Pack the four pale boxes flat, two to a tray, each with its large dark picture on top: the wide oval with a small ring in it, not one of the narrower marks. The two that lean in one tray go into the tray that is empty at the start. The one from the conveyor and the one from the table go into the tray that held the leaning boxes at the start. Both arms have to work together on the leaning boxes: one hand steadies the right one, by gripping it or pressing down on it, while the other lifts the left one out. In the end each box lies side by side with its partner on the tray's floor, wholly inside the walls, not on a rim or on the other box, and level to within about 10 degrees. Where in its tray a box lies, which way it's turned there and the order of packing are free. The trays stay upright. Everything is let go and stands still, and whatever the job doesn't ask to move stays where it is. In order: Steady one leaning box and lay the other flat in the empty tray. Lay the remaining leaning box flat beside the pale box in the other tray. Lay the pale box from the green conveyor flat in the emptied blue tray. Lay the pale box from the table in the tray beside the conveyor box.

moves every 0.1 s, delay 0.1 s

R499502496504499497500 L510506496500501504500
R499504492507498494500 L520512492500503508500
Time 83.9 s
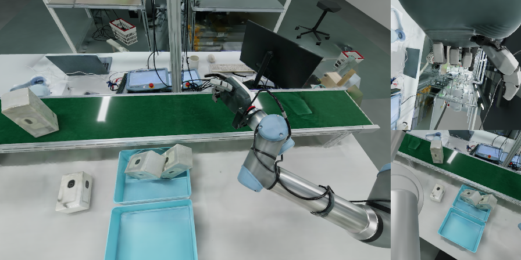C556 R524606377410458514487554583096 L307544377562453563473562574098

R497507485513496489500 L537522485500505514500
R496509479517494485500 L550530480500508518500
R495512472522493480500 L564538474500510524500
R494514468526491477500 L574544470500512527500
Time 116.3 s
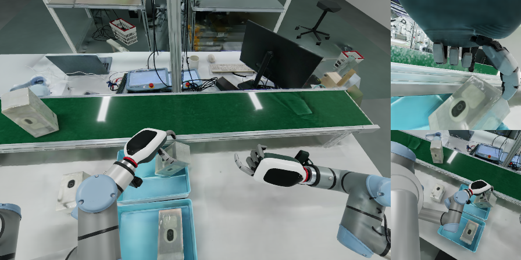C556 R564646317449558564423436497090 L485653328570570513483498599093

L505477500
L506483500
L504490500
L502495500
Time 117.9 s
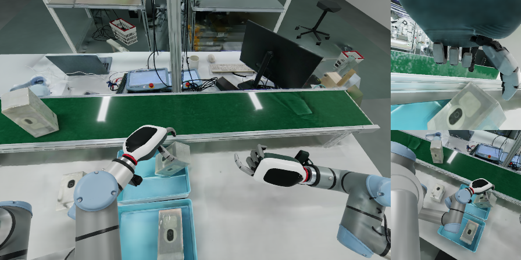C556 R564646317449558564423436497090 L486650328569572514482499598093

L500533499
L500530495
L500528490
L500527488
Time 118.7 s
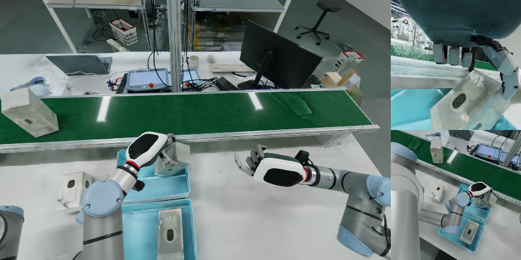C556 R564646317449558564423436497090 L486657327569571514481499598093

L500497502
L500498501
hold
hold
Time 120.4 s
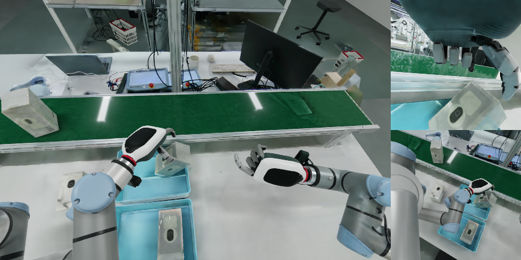C556 R564646317449558564423436497090 L486648328569571513483499599093

L501496501
hold
hold
hold
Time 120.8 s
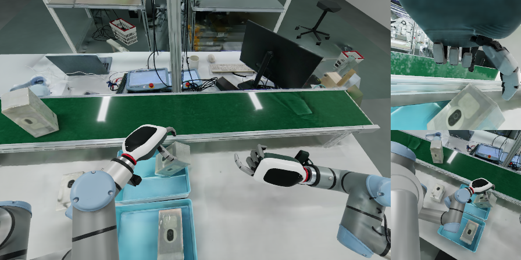C556 R564646317449558564423436497090 L486647328569571513483499599093

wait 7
L500509500
L500516500500500501500
L500523500
L501528499
L501530499
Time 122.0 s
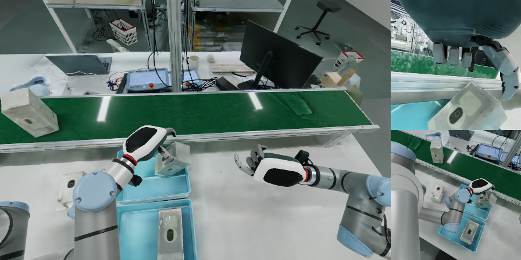C556 R564646317449558564423436497091 L486651328569571513483498598093

L501531499
L501528495
L501525491
L500525488
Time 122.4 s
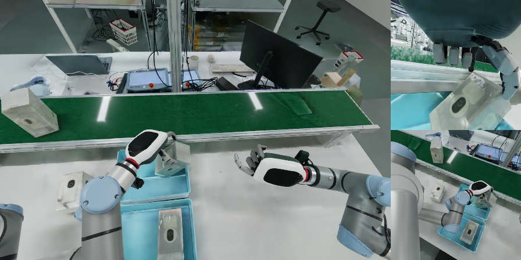C556 R564646317449558564423436497091 L486656328569571514482498598093

L500500500500500500500
L500500500
L501495503
L501495503
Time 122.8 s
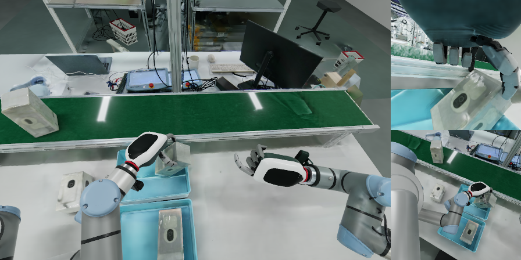C556 R564646317449558564423436497091 L486657327569571514483498598093

L501496502
L501497501
L501497501
L501497501
L501498501
hold
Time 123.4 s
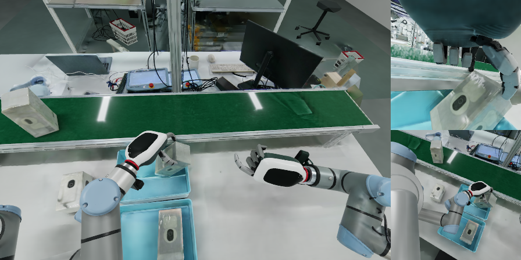C556 R564646317449558564423436497091 L486657328569571514482498598093

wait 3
L494491499
L488483497
L494473499499501501500
L501466501
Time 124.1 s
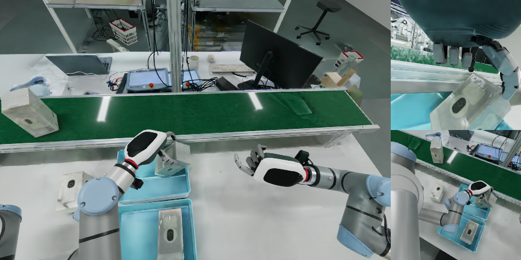C556 R564646317449558564423436497091 L485654328569571514483498598093

L504472502
L506480502
L504488501
L502495500
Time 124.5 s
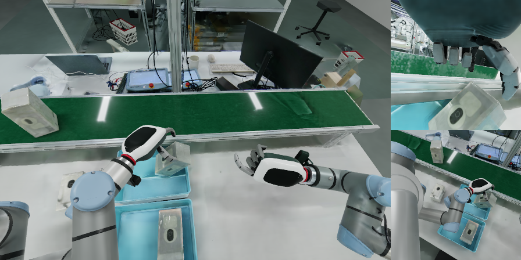C556 R564646317449558564423436497091 L486648328569571513483499599093

L501498500
hold
hold
hold
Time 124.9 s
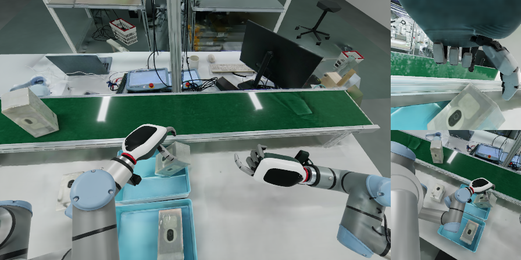C556 R564646317449558564423436497091 L486647328569571512483499599093

hold
L499508500
L500515500
L500523500
L499528499
L500531499
L499532499
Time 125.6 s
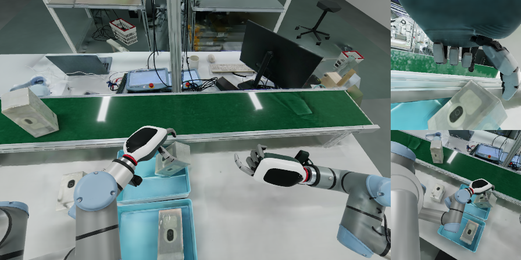C556 R564646317449558564423436497091 L486652328569571513483499599093

L500530495
L500528490
L500527487
L500500500500500500500
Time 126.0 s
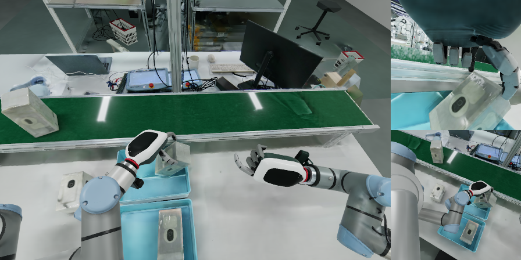C556 R564646317449558564423436497091 L486656328570570513483498599093

L500500500
L501494504
L500494504
L500496502
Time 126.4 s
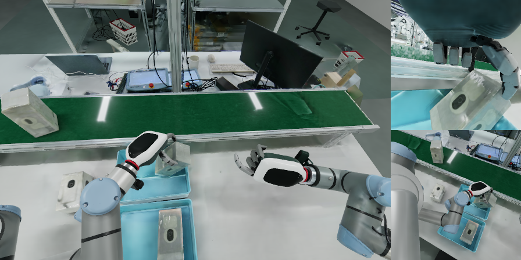C556 R564646317449558564423436497091 L486657328569571513483499599093

L500498501
hold
hold
hold
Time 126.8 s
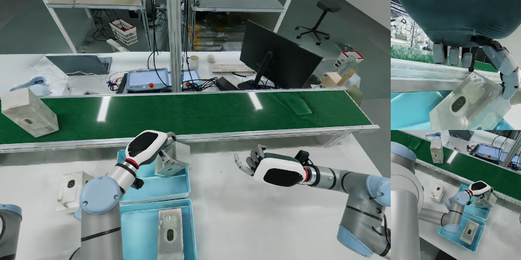C556 R564646317449558564423436497091 L486656328570571513483499599093

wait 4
L494493499
L487485497
L493474499
L500467501
L504472502
L506479502
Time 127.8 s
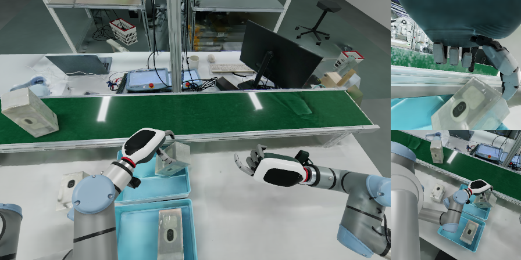C556 R564646317449558564423436497091 L485650328569571513483499599093

L504487501
L502493501
L501496500
hold
